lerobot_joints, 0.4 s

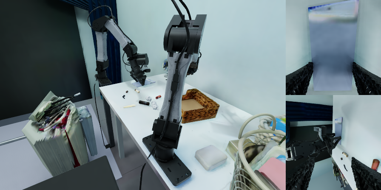R joints 37 104 65 -3 -51 56, 280 -28 146, -9 90 -43, 1 -43 -90, 72. L joints -51 96 49 -33 -15 -56, 221 192 14, 30 3 -95, 9 -100 0, 75. Camera -223 -653 437, 42 77 -48, 88 -48 0
{"right_j1.pos": 36.9, "right_j2.pos": 104.4, "right_j3.pos": 65.0, "right_j4.pos": -3.2, "right_j5.pos": -50.9, "right_j6.pos": 55.8, "right_grip.pos": 76, "left_j1.pos": -51.4, "left_j2.pos": 96.2, "left_j3.pos": 49.5, "left_j4.pos": -33.3, "left_j5.pos": -14.9, "left_j6.pos": -55.7, "left_grip.pos": 80}

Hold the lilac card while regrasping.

{"right_j1.pos": 36.9, "right_j2.pos": 104.4, "right_j3.pos": 65.0, "right_j4.pos": -3.2, "right_j5.pos": -50.9, "right_j6.pos": 55.8, "right_grip.pos": 76, "left_j1.pos": -49.9, "left_j2.pos": 92.8, "left_j3.pos": 54.7, "left_j4.pos": -42.9, "left_j5.pos": -12.4, "left_j6.pos": -52.7, "left_grip.pos": 66}
